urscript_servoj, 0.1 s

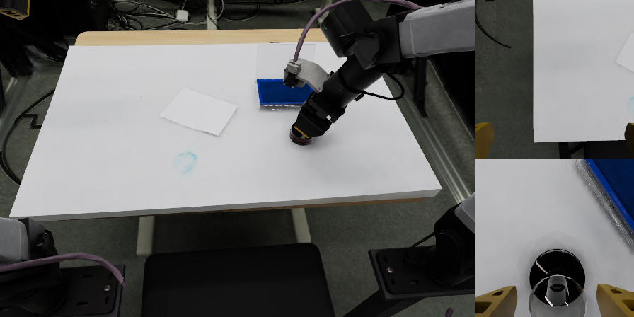R joints 24 92 55 -33 -12 -30, 299 -139 62, 22 33 -92, 83 -56 0, 57. L joints 13 77 97 -84 7 11, 275 353 305, 45 -2 -89, 0 -100 2, 94. Camera -157 55 549, 59 -7 -80, -7 -100 4
servoj([0.4111, 1.6115, 0.9561, -0.5717, -0.2109, -0.5283]) # right
rq_move(101) # right
servoj([0.2326, 1.3462, 1.6998, -1.4683, 0.1295, 0.1973]) # left
rq_move(0) # left

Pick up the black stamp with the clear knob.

rq_move(122) # right
servoj([0.2036, 1.3149, 1.6405, -1.4242, 0.1521, 0.1980]) # left
